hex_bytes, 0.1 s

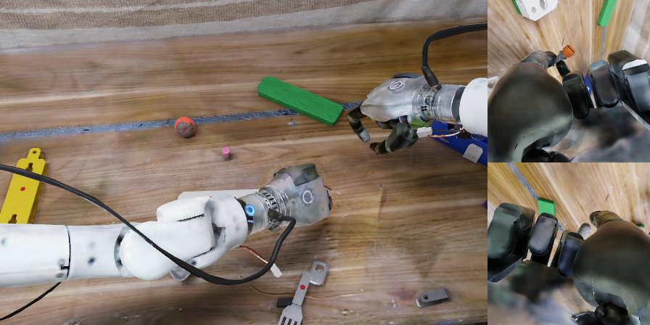R 210 727 548, -11 99 5, 49 9 -87, 7, tips -5 -150 240, -6 -163 239, 5 -144 145, 30 -140 147, 46 -147 132. L 101 794 464, 1 83 56, 84 -32 45, 4, tips -40 157 228, -40 170 226, -22 150 141, 1 149 140, 15 160 128. Camera 881, 0 82 57, 100 0 0

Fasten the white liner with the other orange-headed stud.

7627C07F07A77CA7DED267F381B80F7F97E281180080080080080080080080080084B7C97EB7B6855875FFF800800800800800800800800800800800800800800800
